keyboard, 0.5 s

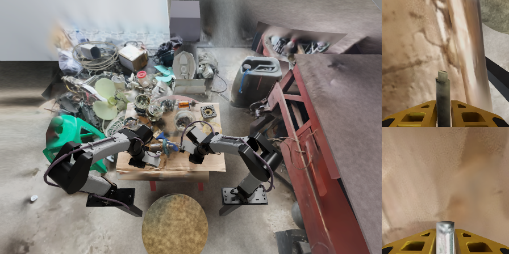R 33 970 373, -30 95 5, 34 6 94, 12. L -209 953 336, 11 99 -10, -22 -7 -97, 9. Camera 988, 2 87 50, 100 -2 0

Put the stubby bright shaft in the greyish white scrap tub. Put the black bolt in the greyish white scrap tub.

R> a4 r68 w22 e3 j1 x12 L> d4 r60 w5 i1 q6 x9
